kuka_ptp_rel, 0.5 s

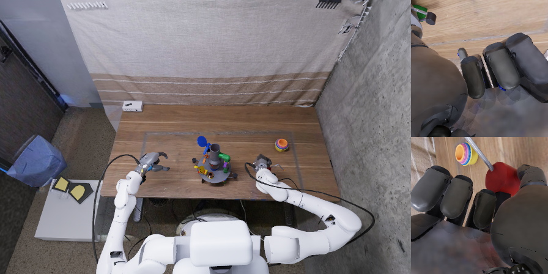R joints -33 -81 -39 -151 -63 -11 73, 441 -288 186, 13 -68 -72, -98 -21 3, 39, tips -52 -141 233, -51 -188 234, -22 -142 136, 2 -144 130, 17 -149 127. L joints 79 46 -23 -127 17 6 -35, 479 273 210, 7 -45 -89, 96 26 -5, 58, tips -79 136 216, -78 204 217, -40 150 120, -16 154 117, 1 158 112. Camera -108 40 1402, 54 1 -84, -1 -100 -2

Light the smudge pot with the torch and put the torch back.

R: PTP_REL {A1 3.58, A2 5.14, A3 -1.77, A4 9.40, A5 -3.51, A6 4.60, A7 1.71}
R: GRIP(0.0)
L: GRIP(59.7)
